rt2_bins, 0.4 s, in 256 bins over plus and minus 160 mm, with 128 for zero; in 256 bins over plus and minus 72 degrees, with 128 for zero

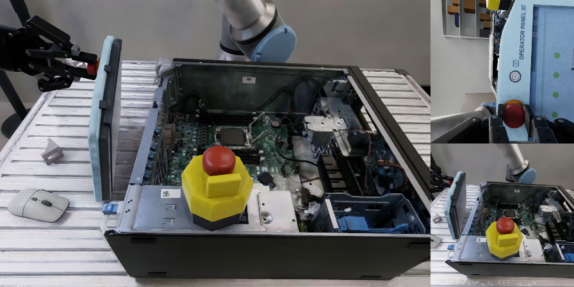R 317 332 215, -97 -5 -24, 24 2 -97, 30. Camera 111 772 480, -5 -69 -73, -100 3 5

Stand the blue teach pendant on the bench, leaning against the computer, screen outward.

0 108 145 129 128 132 126 255
